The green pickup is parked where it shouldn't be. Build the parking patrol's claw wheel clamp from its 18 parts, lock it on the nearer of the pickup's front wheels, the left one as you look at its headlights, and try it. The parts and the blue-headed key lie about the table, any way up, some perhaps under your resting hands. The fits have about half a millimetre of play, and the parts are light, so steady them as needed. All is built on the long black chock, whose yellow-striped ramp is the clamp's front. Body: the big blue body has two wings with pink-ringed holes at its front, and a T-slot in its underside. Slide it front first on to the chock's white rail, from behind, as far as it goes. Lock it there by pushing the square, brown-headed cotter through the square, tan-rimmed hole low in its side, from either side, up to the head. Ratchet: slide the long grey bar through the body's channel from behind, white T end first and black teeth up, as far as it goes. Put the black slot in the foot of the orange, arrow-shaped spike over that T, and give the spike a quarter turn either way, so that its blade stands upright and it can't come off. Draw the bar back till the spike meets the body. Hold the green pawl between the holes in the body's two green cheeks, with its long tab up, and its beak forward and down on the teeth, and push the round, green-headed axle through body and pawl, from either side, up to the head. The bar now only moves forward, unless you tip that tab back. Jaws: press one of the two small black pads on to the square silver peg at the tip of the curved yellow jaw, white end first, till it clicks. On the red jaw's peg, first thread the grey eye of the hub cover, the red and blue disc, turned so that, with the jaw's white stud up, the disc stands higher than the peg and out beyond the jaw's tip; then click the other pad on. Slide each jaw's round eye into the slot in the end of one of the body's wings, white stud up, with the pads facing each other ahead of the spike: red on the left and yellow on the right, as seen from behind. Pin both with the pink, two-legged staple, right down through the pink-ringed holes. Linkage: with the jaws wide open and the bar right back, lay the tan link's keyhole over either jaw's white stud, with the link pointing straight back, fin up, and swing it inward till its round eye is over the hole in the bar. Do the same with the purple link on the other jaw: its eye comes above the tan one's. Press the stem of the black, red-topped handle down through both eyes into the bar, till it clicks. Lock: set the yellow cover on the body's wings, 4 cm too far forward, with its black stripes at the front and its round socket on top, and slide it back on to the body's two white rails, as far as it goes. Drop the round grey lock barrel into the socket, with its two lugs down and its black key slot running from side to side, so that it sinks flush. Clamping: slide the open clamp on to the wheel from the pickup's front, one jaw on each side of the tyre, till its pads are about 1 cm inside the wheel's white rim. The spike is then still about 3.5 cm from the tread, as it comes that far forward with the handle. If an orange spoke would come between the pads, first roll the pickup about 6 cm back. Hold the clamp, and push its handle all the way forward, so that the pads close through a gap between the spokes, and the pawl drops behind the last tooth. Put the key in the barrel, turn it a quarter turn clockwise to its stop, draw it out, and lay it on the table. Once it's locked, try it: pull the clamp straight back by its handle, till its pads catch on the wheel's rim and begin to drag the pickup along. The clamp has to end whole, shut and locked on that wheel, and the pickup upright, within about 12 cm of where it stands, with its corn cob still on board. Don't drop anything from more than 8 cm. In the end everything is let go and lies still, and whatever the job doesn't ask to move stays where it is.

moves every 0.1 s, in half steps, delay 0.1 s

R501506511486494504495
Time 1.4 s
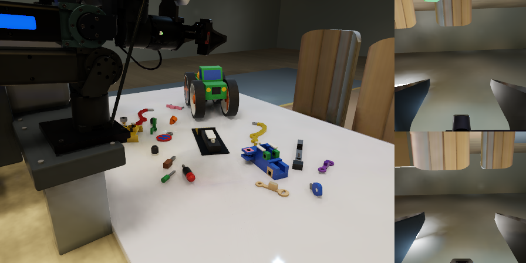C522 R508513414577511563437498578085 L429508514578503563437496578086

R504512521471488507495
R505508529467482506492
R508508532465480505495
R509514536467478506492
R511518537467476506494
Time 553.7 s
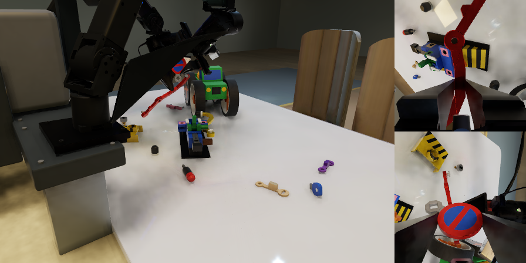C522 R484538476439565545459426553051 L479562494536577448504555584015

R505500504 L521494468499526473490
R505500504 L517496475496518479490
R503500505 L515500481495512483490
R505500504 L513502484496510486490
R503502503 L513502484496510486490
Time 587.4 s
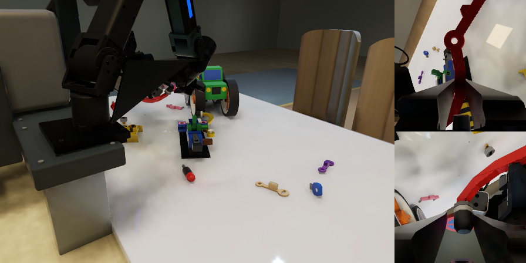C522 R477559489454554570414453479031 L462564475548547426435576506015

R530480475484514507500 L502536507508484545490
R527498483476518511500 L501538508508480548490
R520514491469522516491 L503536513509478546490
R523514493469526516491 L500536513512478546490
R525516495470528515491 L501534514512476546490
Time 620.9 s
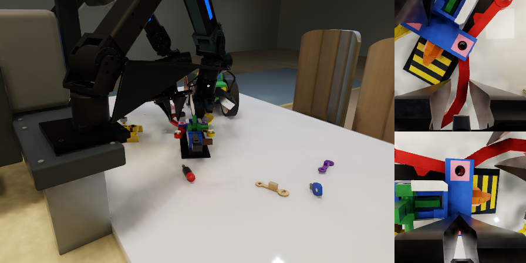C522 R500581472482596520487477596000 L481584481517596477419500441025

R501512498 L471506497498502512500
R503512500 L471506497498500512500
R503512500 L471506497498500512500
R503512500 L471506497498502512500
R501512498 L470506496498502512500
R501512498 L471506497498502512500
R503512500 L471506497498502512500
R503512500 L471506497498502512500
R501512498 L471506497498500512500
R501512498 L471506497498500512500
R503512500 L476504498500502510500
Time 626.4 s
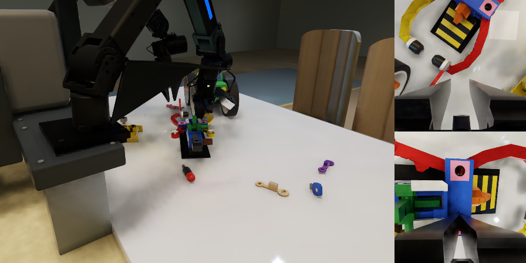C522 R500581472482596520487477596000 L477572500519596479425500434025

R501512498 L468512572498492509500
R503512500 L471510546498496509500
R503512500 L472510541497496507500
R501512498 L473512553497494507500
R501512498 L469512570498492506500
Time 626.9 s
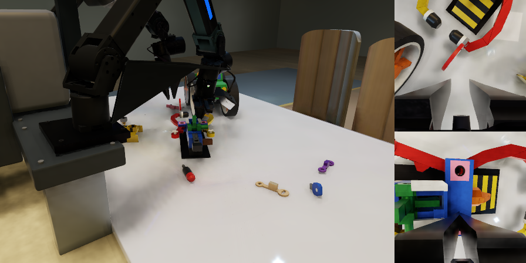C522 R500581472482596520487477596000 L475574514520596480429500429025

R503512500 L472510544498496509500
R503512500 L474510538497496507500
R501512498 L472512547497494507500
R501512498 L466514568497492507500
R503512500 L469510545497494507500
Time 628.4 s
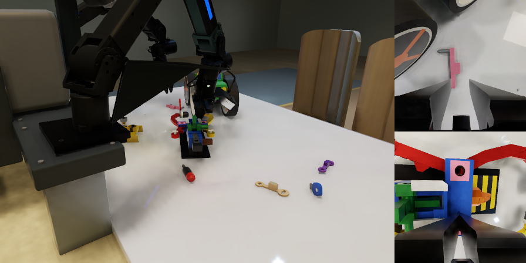C522 R500581472482596520487477596000 L469580559524596486446501416025

R503512500 L480524522494496508500
R501512498 L476520520494496508500
R501512498 L478514508494498508500
R503512500 L482518493494500508500
R503512500 L484522487495502506500
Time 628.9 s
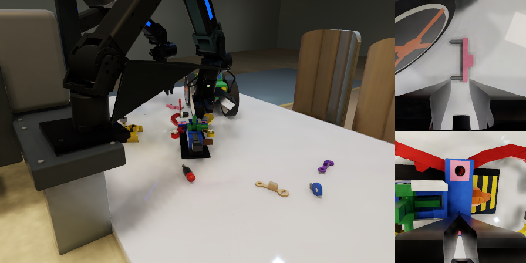C522 R500581472482596520487477596000 L468583566524596487448501414025

R501512498 L486524486495502506500
R501512498 L487524487495502506500
R503512500 L489522486495500506500
R503512500 L489520488495500506500
R501512498 L489518488496500505500
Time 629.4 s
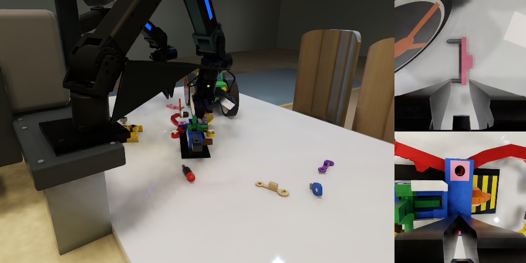C522 R500581472482596520487477596000 L468587565524596486448501415025

R501512498 L486514489495500506500
R503512500 L486508489495500506500
R503512500 L486506489495502506500
R501512498 L484506487495502506500
R501512498 L484506487495500506500
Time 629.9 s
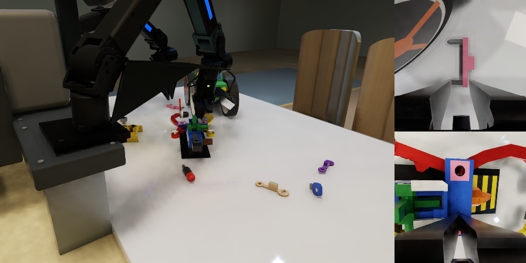C522 R500581472482596520487477596000 L469589565524596487448501415025

R501512498 L484506487495500506500
R501512498 L486504489495500506500
R503512500 L486504489495500506500
R503512500 L486504489495502506500
R501512498 L486504489495502506500
R503512500 L484504487495500506500
R503512500 L484506487495500506500
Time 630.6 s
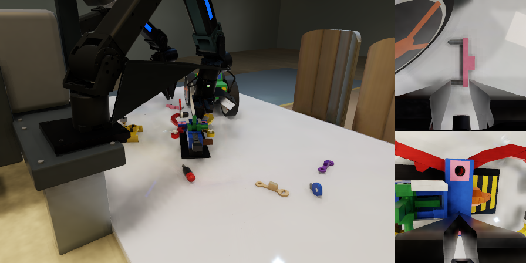C522 R500581472482596520487477596000 L469589565524596487448501415025

R501512498 L484506487495500506500
R501512498 L488502490495500506500
R503512500 L486502489495500506500
R503512500 L486504489495502506500
R503512500 L484506487495502506500
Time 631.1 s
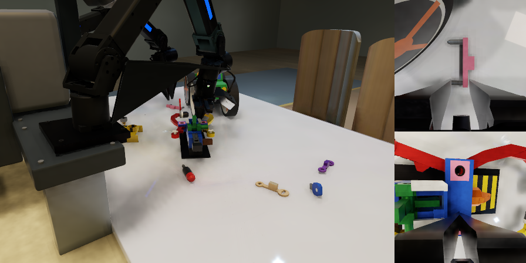C522 R500581472482596520487477596000 L469589565524596487448501415025

R501512498 L484504487495500506500
R501512498 L487516487495500506500
R501512498 L489526488495500506500
R503512500 L489530488495500506500
R501512498 L489526488495500506500
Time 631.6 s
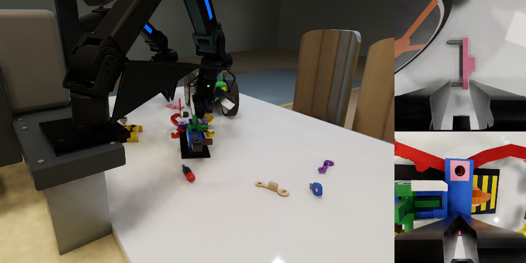C522 R500581472482596520487477596000 L469591565524596486448501415025

R501512498 L490520490495500506500
R501512498 L490518490496500505500
R503512500 L489520486495502506500
R501512498 L490522487495502506500
R501512498 L487518487495500506500
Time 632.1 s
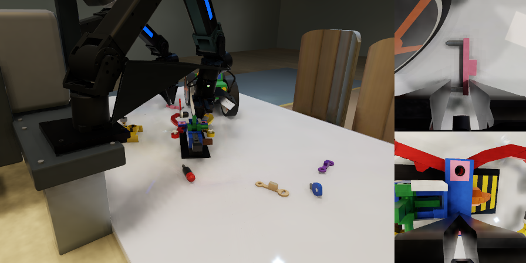C522 R500581472482596520487477596000 L470595565524596486448501415025

R501512498 L486512486495500506500
R503512500 L486506489495500506500
R503512500 L485504490495500506476
R501512498 L485506490495500506476
R501512498 L484506487495500506489
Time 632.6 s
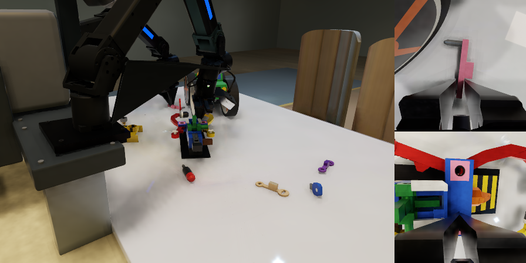C522 R500581472482596520487477596000 L470596565524596486448501415010

R503512500 L484506487495500506494
R503512500 L483506489495500506494
R501512498 L484506487495500506494
R501512498 L484506487495500506494
R503512500 L484506487495500506494
R501512498 L484506487495502506494
R501512498 L484506487495502506494
R501512498 L486506489495502506494
R501512498 L486506489495500506494
R503512500 L485506490495500506494
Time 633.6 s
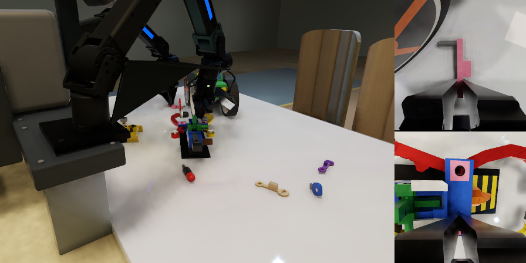C522 R500581472482596520487477596000 L470596565524596486448501414008

R501512498 L485506490495500506494
R501512498 L486506489495500506494
R503512500 L486506491496500505494
R503512500 L486506491496500505494
R501512498 L486506491496500505494
R501512498 L486506491496500505494
R503512500 L486506491496500505494
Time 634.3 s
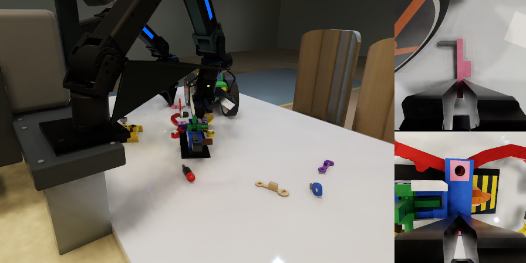C522 R500581472482596520487477596000 L470596564524596486448500414008

R503512500 L486506491496500505494
R501512498 L486506491496500505494
R501512498 L486506491495500506494
R504488495 L492478494497500503494
R505462494 L497452497499500502494
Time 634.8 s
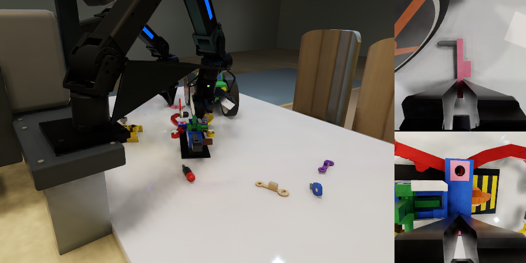C522 R500581472482596520487477596000 L470596564524596486448500414008

R499456492499494507514 L502426501
R494460495499488514508 L502416501
R483470492499484520500 L495418496499500502494
R486482491499488514500 L492448494
R478484492499484520506 L494450485498512499494
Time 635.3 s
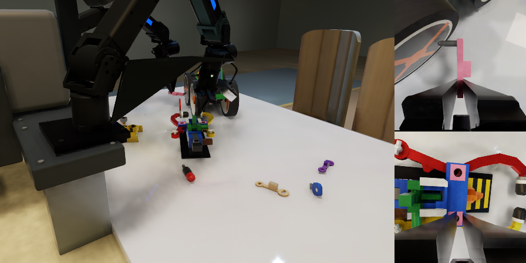C522 R500573471475595518483477596006 L472580565525596488448503414008

R474480494501478527506 L496442473498526499494
R477484494502482523500 L499448476500522497494
R476478491503482525508 L504464473501528496494
R474470494505480529508 L504478467502536494494
R468460495508480538507 L503484461503544493494
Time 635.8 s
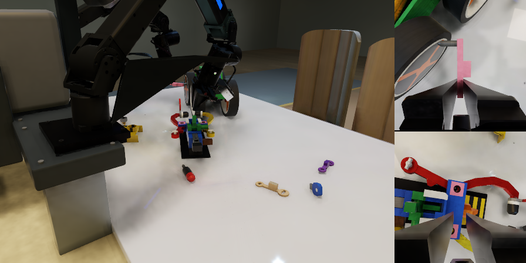C522 R496569471457589515475473593017 L472570562526595486435506424008

R467454494510480539500 L507482462506546489494
R458462497511484537500 L510486465509546489494
R453472501512486536500 L511490468509544489494
R452500505508492525500 L511492468507544488494
R455520508506496512500 L509494466507546488494
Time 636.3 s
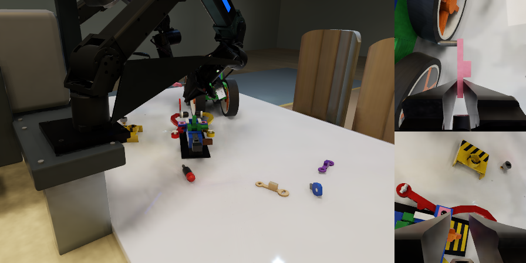C522 R489562471435574514473460587021 L475568554528594482415516450008

R471518507 L508494465507546488494
R488506506 L508492465507546488494
R497498503 L508492465509544486494
R499496502 L506492464509544486494
R496496502 L506492464510544485494
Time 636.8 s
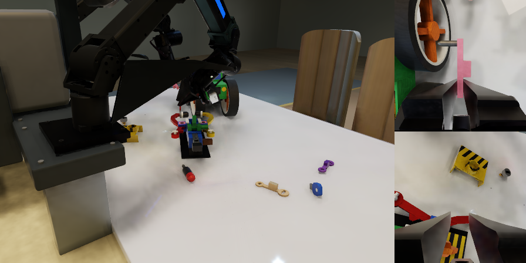C522 R484565472433573513471458586021 L477568546530593478405526482008

R496496502 L506492464508544483494
R496494502 L505492465508544483494
R497494500 L505492465510544485494
R497494500 L505492465511544483494
R496496502 L505492463509544482494
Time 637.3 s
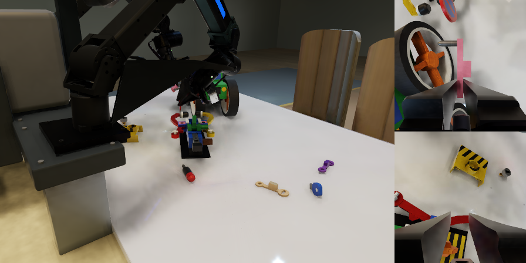C522 R484565472433573514472458586021 L478568538532591474408537516008

R496496502 L505492463509544482493
R496494502 L505490463509544482493
R496494502 L502490463509544482493
R496496502 L502490463509544482493
R496496502 L500492462508544481493
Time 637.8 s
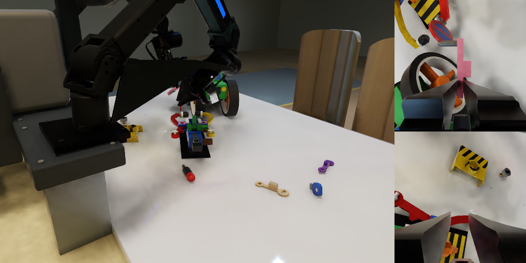C522 R484565472433573514472458586021 L478568529534589470424545547008

R496494502 L501490460509544479493
R496494502 L500490462509544479493
R496496502 L500490462509544479493
R496496502 L499490463509540479493
R496496502 L498490468507534482493
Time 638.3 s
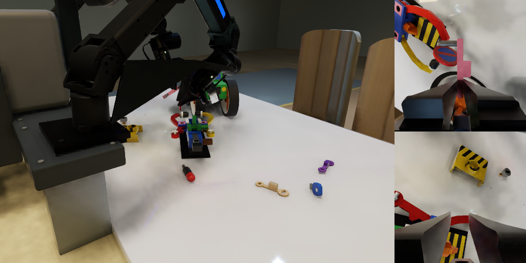C522 R484565472433573514472458586021 L477568521535587466450549571008

R496494502 L500488474505528484493
R496494502 L501490483502518488493
R497496500 L501490486502516491493
L501492483502516491493
L499492479502518488493
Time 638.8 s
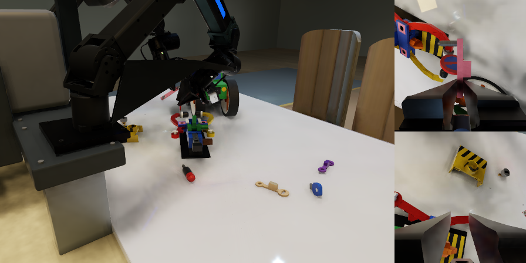C522 R484565472432572514472457586021 L477567517536586464466548581008

L498492477502520488493
L499490482502518488493
L500490487499512492493
L502490491499506494493
L502490494
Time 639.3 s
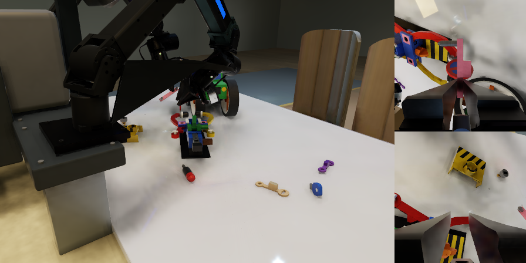C522 R484565472432572515473457586021 L477567514537585463477547585008

L501490496
L501492496
L501492496
L500492497
L500492497
L500492497
L501492496
L501492496
L498494496
L498494496
L498494496
L498494496
L497494482499516492493
L492494468504530485493
L491496460508538481493
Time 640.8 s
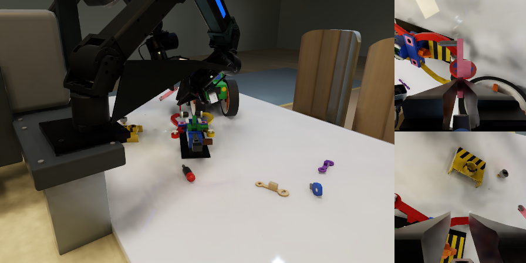C522 R484565472432572515473457586021 L476566512538584461484547587008

L494496459510540478493
L496496461512540476493
L495494462512540476493
L493494464512538476493
L492494462512538476493
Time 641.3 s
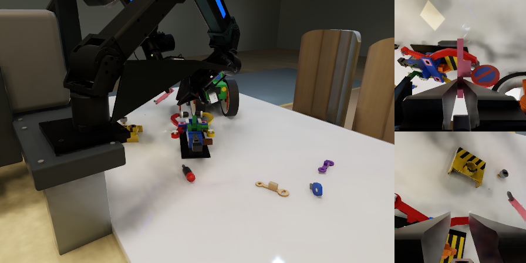C522 R484565472432572515473457586021 L473566503538581456518540590008

L492494462510538475493
L492494462510540475493
L492496465511538473493
L494496467510538472493
L497496469510536472493
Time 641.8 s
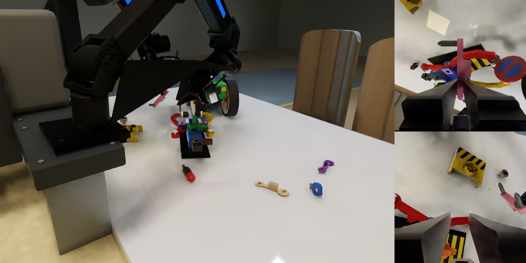C522 R484565472432572515473457586021 L470565495539579452550526583008

L500496469511536470493
L501496470511536470493
L503498471511536470493
L501498473511534470493
L503498474510534469493
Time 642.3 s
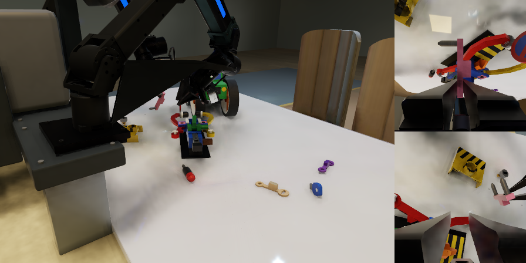C522 R484565472432572515473457586021 L470566489542575448574505567008

L506498474510534469493
L506498474510534469493
L504502475510532469493
L504502475510532469493
L504504475510532469493
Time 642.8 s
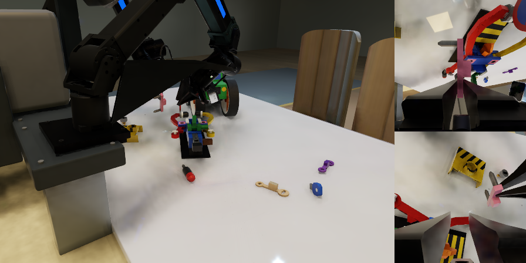C522 R484565472432572515473457586021 L471566484545570444587480545008

L506502477510532469493
L505504478510532469493
L506504477510530469493
L506504477510530469493
L506504477510530469493
